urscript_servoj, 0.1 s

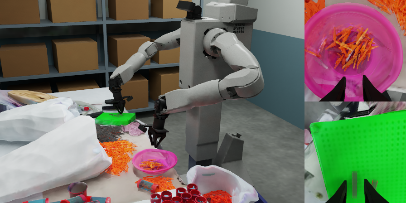R joints -44 -63 72 98 17 14 73, 465 -304 72, -16 13 -98, 67 74 -2, 23. L joints 60 74 -91 -117 133 22 -59, 451 327 130, 22 5 -98, 20 -98 0, 24. Camera 951 1708 897, -31 -89 -34, -94 33 0
servoj([-0.7630, -1.1033, 1.2526, 1.7138, 0.2882, 0.2486, 1.2665]) # right
rq_move(190) # right
servoj([1.0399, 1.2895, -1.5826, -2.0420, 2.3138, 0.3919, -1.0323]) # left
rq_move(188) # left

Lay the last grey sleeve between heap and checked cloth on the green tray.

servoj([-0.7623, -1.1054, 1.2514, 1.7148, 0.2847, 0.2458, 1.2659]) # right
rq_move(188) # right
